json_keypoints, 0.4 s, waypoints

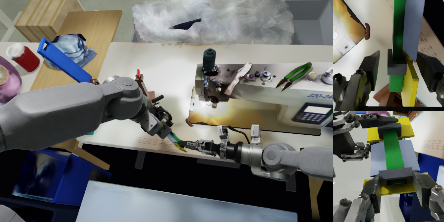R 385 81 147, 17 97 -15, 16 -18 -97, 42. L 451 149 142, 16 -17 -97, -69 69 -23, 48. Camera 154 -2 870, 44 18 -88, 8 -98 -16
{"right": {"points": [365.4, -36.3, 165.0, 380.4, 86.1, 177.1, 390.1, 75.2, 117.0]}, "left": {"points": [431.9, 170.0, 258.7, 427.6, 172.8, 134.1, 473.9, 126.2, 149.8]}}

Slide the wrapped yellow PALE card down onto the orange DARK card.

{"right": {"points": [365.2, -36.3, 164.9, 383.5, 82.4, 156.5, 386.7, 78.9, 137.1]}, "left": {"points": [433.1, 170.1, 259.4, 443.3, 158.3, 139.8, 460.8, 140.9, 145.6]}}
